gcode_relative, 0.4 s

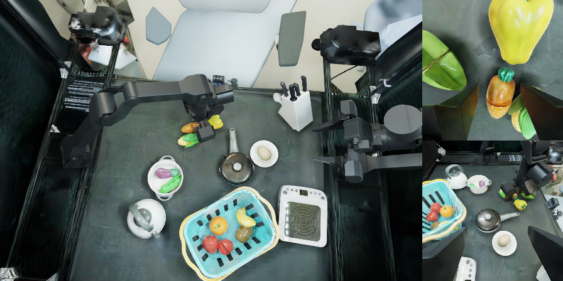R 5 -263 301, 3 81 -58, 100 -3 1, 69. L 147 60 37, -4 8 -100, -91 -42 0, 49. Camera -202 -8 928, 31 1 -95, 5 -100 0

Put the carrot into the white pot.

T1 G91 G1 X0.0 Y0.0 Z0.0 A0.0 B0.0 C0.0 S69.2
T2 G91 G1 X0.7 Y-0.1 Z-12.4 A-0.2 B-1.1 C0.4 S24.9
